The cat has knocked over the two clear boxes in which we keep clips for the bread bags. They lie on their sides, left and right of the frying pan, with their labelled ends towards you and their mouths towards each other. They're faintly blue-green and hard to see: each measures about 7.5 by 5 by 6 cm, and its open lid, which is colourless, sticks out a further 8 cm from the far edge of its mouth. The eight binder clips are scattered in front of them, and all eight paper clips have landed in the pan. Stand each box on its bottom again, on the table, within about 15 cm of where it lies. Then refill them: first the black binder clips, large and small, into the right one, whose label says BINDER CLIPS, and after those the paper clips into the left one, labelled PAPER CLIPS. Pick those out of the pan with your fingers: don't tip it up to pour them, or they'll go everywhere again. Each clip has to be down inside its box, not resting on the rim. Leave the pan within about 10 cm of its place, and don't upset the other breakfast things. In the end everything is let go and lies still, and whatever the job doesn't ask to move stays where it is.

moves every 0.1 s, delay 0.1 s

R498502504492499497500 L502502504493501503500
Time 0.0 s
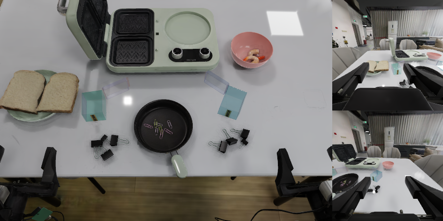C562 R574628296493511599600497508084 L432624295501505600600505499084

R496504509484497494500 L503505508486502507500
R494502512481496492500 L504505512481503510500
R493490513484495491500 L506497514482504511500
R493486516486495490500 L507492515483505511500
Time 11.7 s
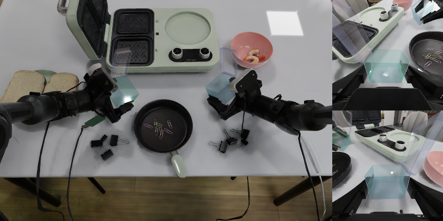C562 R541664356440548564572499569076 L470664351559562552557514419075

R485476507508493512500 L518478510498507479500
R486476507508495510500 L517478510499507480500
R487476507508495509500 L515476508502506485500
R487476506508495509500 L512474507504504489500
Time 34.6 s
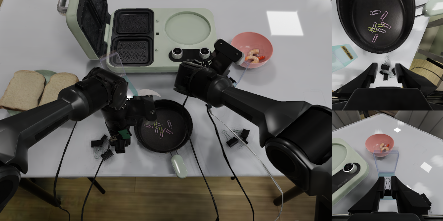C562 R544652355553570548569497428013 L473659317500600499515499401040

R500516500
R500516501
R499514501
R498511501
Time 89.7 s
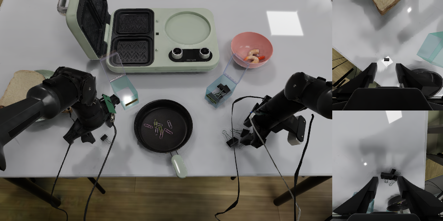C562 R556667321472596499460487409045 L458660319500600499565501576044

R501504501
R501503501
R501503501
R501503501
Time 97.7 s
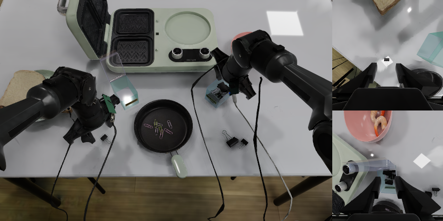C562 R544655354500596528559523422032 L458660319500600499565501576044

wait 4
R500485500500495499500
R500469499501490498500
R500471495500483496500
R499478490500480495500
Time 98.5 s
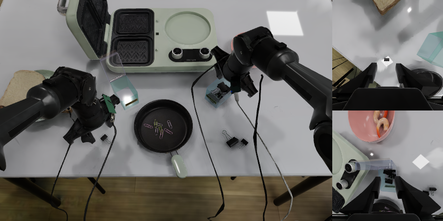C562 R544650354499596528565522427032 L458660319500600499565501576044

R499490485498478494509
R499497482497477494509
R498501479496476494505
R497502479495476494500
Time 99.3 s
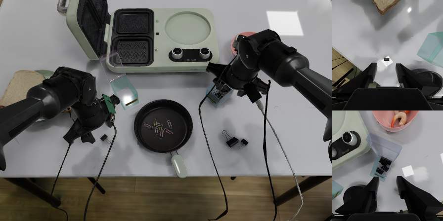C562 R545650345499598521594508467041 L458660319500600499565501576044

R497505477494476495500
R497506477494476496500
R496507477494476496500
R496508477493477496500
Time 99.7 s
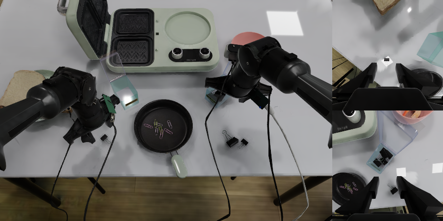C562 R545652339499599516600502492041 L458660319500600499565501576044

R497509477493477496500
R497509477492477497500
R497510477492476497500
R497510477492476497500
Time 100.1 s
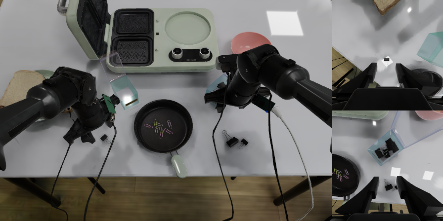C562 R545655334499599511598499518041 L458660319500600499565501576044

R497510477492478497500
R497509479492481498500
R497508481492484499500
R498506484493490499500
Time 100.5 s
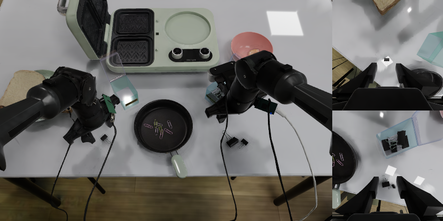C562 R544657330500600506592498540041 L458660319500600499565501576044

R498506485494491499500
R498507484493491499500
R498508483493489499500
R498508483492489499500
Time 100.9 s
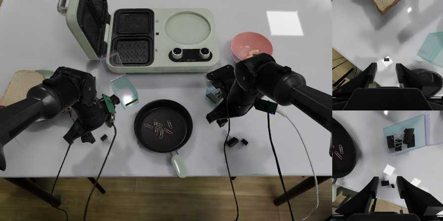C562 R544658328500600504588498548041 L458660319500600499565501576044

R498508484493491499500
R498506486494495499500
R498505488494498500500
R498505489494499500500
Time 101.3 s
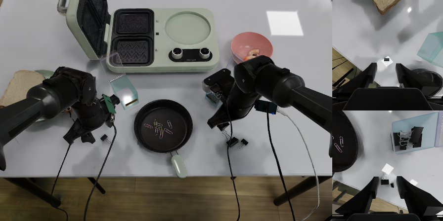C562 R544659327500600503584498554041 L458660319500600499565501576044

R499504490495499500500
R499504490495499500500
R499504491495500499500
R499503493496500499500
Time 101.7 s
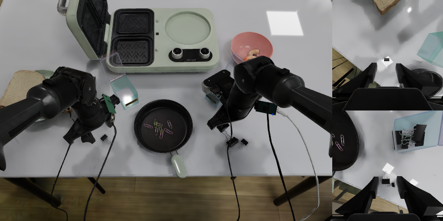C562 R544659325500600500584500555041 L458660319500600499565501576044

R500502496
hold
hold
hold
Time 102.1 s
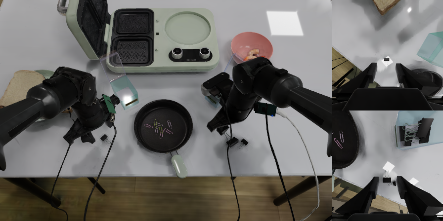C562 R544660324501600498584501555041 L458660319500600499565501576044

R498510500500500500488
R496518500501501500488
R495522500501501501494
R496521501
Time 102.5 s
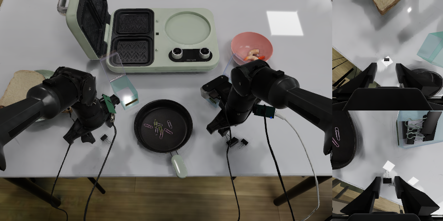C562 R544664323501600496584501555029 L458660319500600499565501576044

R498517502
R499513502
R499511502
R499509502
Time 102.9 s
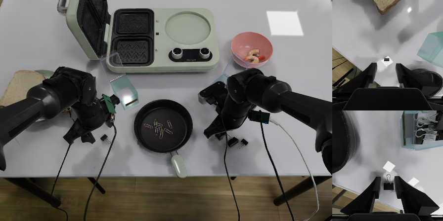C562 R543669323501600497584501555029 L458660319500600499565501576044

R499506502
R499504502
R499502501
hold
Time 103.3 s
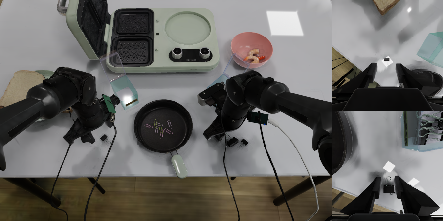C562 R543670323501600497584501555029 L458660319500600499565501576044

hold
hold
R500503501
R500505501
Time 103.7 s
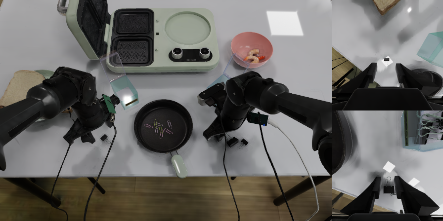C562 R543671323501600497584501554029 L458660319500600499565501576044

R500505500
R501505499
R501505499500500500478
R501505499500500500478
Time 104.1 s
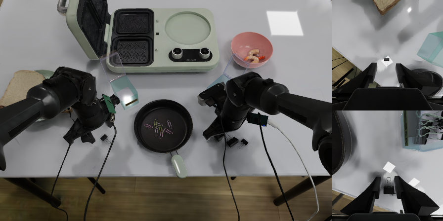C562 R543671324500600498584501554016 L458660319500600499565501576044

R501504498499499499491
R501504498499500499495
R501504498499500499495
R502504498499500499494
R502504498
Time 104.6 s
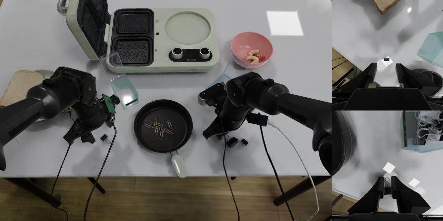C562 R543671324500600498584501554013 L458660319500600499565501576044

R502503498
R502503498
R501503498
R501503498
R502503498
R502503498
R502503498
R501484501500503499490
R501465503501507498490
R500459509504514498490
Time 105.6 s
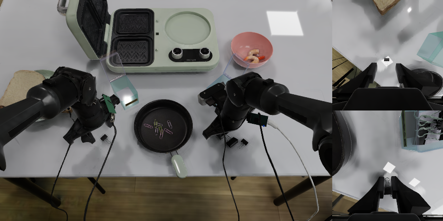C562 R543670323501600497586500551013 L458660319500600499565501576044

R499458515508518498490
R499465517510521498490
R500469518510522498490
R499471519510522499490
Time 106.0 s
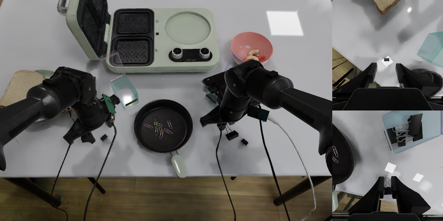C562 R542661327504600503595495531013 L458660319500600499565501576044

R499472520510522499490
R499473521510522499490
R500474522510522499490
R500477522510522499490
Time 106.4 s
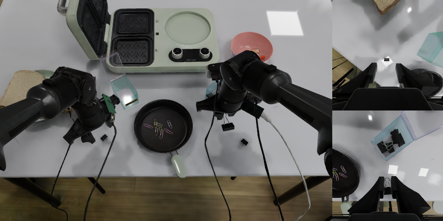C562 R541656332507599510600492505013 L458660319500600499565501576044

R500479522510523499490
R500479523511523499490
R500479524511522499490
R501479525511522500490
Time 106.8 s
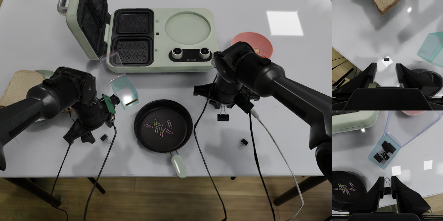C562 R540653338512598515597492478013 L458660319500600499565501576044

R501479525512522500490
R501478524512522500490
R501477524513522500490
R502479519510514500490
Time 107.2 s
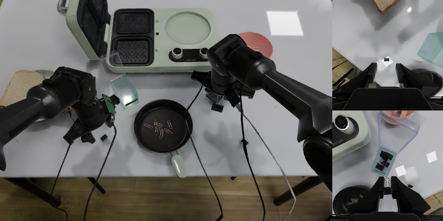C562 R539652344516597519588495454013 L458660319500600499565501576044

R503479518510513500490
R503479517510512500490
R503478517510513500490
R504479514509508500490
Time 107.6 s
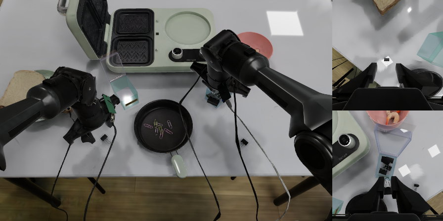C562 R538651347518596522581498441013 L458660319500600499565501576044

R504478514509507499490
R504478515509508499490
R504477516510509500490
R504477515510509500490
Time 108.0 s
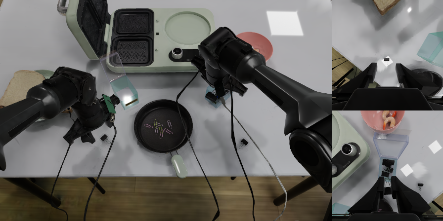C562 R538651350519595524575501433013 L458660319500600499565501576044

R504477513509507500490
R504478511508504499490
R505479509506502498490
R505479508506500498490
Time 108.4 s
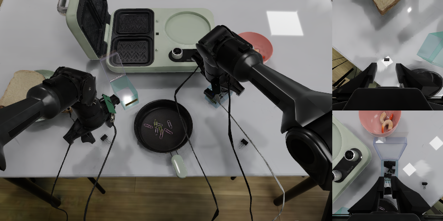C562 R537650351520595525570504429013 L458660319500600499565501576044

R505479508506500498490
R505478508506499498490
R504480506505500499490
R503485504504500500490
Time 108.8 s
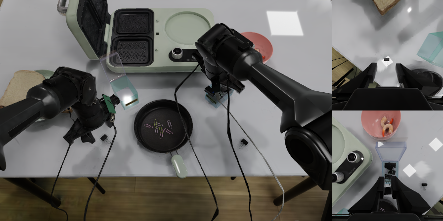C562 R538647353522594528570505429013 L458660319500600499565501576044

R502491502
R501496501
hold
hold
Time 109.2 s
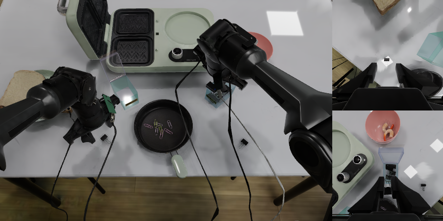C562 R539645353522593530570506429013 L458660319500600499565501576044

hold
R507506503502501495490
R513510506503503490490
R512511505502503491490
R509516503500502492490
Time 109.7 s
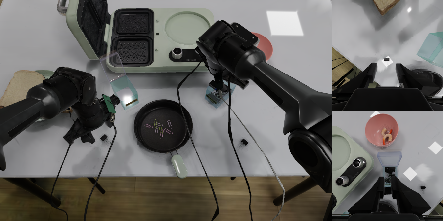C562 R541645355528590533569505428013 L458660319500600499565501576044

R507519501499501493490
R506520500499501493490
R505517500499500495490
R503515500499500496490
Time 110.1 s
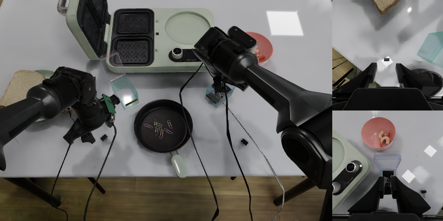C562 R544649355534588532568501426013 L458660319500600499565501576044

R501514500498499498490
R501515499498499498490
R501516498497499498490
R501517498497500498490
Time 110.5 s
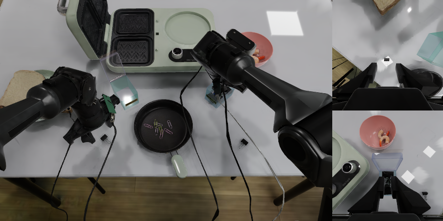C562 R544652356535588532568500427013 L458660319500600499565501576044

R501514499498500498490
R501511499
R501508498
R501507498498499498514
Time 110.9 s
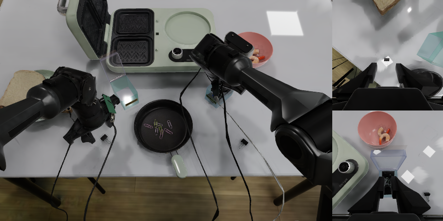C562 R543654356535588531568500426013 L458660319500600499565501576044

R502507498
R501505498499499499496
R501503499499499499490
hold
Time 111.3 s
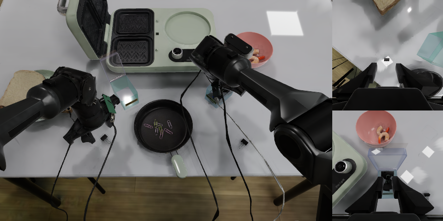C562 R544655355536588531568498427015 L458660319500600499565501576044

hold
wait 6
R503486490499499503500
R506472480498497506500
R509474467495496509500
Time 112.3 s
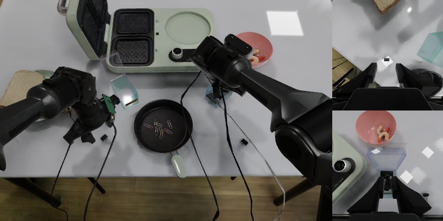C562 R544652353534589530570498429015 L458660319500600499565501576044

R512484460492496511500
R511496464491497510500
R510509465490497510531
R508516464489497511531
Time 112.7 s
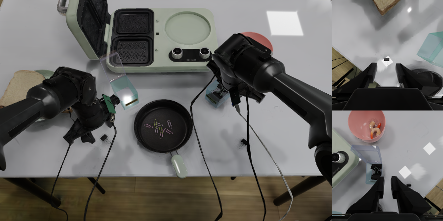C562 R549647341524594523573498432029 L458660319500600499565501576044

R507518467489498511517
R506520466489499511500
R505520467489500511500
R505521468490500511500
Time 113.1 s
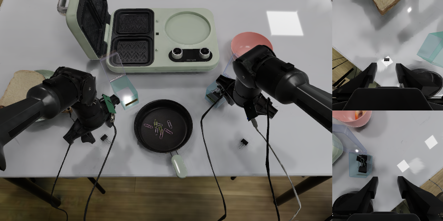C562 R553652330515598512575496434046 L458660319500600499565501576044

R501516478492501508500
R500514481494502508500
R499514483494503508500
R499514482494503508500
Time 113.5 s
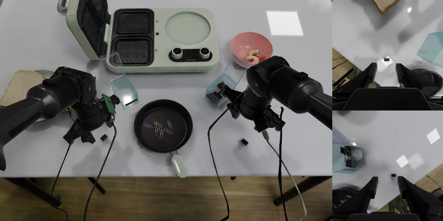C562 R555655323509599506576497435046 L458660319500600499565501576044

R499513484494503507500
R498512486495504506500
R497511488495504506500
R497511489496504506500
